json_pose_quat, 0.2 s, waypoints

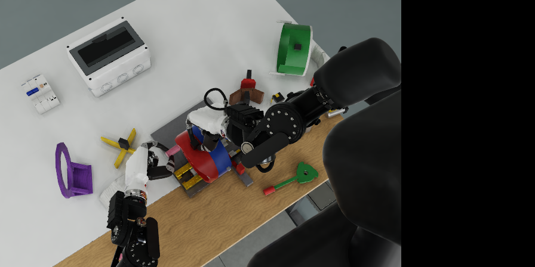R 403 26 181, -10 73 -67, 99 13 0, 14, tips -110 118 150, -123 159 165, -106 114 121, -122 112 104, -143 110 95. L 448 77 94, 5 -98 -19, 100 5 0, 14, tips 48 118 186, 51 169 197, 52 125 145, 71 130 131, 93 133 126. Camera 27 244 1173, 36 -22 -91, -52 -85 0
{"right": {"position": [0.403, 0.026, 0.181], "rotation": [0.303, -0.603, -0.688, -0.267], "gripper": 0.014, "thumb": [-0.110, 0.118, 0.150], "index": [-0.123, 0.159, 0.165], "middle": [-0.106, 0.114, 0.121], "ring": [-0.122, 0.112, 0.104], "little": [-0.143, 0.110, 0.095]}, "left": {"position": [0.448, 0.077, 0.094], "rotation": [0.463, 0.531, 0.558, -0.438], "gripper": 0.014, "thumb": [0.048, 0.118, 0.186], "index": [0.051, 0.169, 0.197], "middle": [0.052, 0.125, 0.145], "ring": [0.071, 0.130, 0.131], "little": [0.093, 0.133, 0.126]}}

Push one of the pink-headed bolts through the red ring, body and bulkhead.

{"right": {"gripper": 0.000, "thumb": [-0.110, 0.117, 0.151]}, "left": {"position": [0.446, 0.068, 0.096], "rotation": [0.462, 0.531, 0.555, -0.442], "gripper": 0.005}}
